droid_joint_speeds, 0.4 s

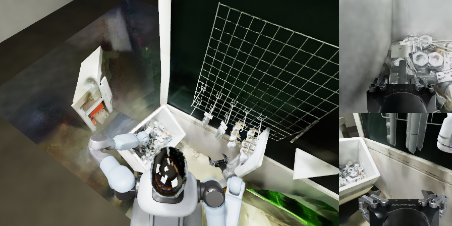R joints -110 78 71 135 17 -32 -40, 300 -325 556, 78 23 -58, 27 -96 -2, 104. L joints -4 -46 77 -89 -82 23 -39, 554 229 338, 59 5 -81, -43 -83 -36, 43. Camera -115 -4 1821, 51 2 -86, 7 -100 1

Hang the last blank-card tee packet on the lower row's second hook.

[0.00, 0.00, 0.00, 0.00, 0.00, 0.00, 0.00, 0.00, -0.02, 0.12, -0.01, -0.48, 0.11, -0.09, -0.27, 0.65]
